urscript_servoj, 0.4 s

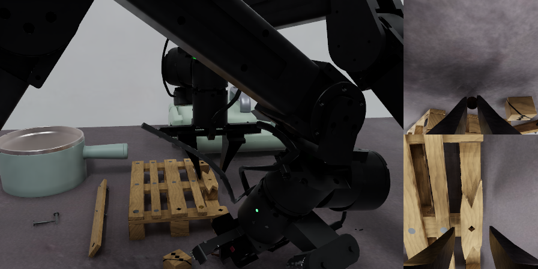R joints 35 137 125 -79 1 36, 378 -38 53, -1 -1 -100, -1 -100 1, 34. L joints -76 126 91 -66 -34 72, 190 -33 21, 49 29 -82, -50 87 0, 10. Camera -227 59 315, 94 -13 -30, -13 -99 0
servoj([0.6068, 2.3846, 2.1875, -1.3796, 0.0091, 0.6200]) # right
rq_move(156) # right
servoj([-1.3245, 2.2043, 1.5925, -1.1445, -0.5879, 1.2519]) # left
rq_move(226) # left

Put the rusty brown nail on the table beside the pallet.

servoj([0.6068, 2.3829, 2.1544, -1.3423, 0.0088, 0.6215]) # right
rq_move(159) # right
rq_move(255) # left
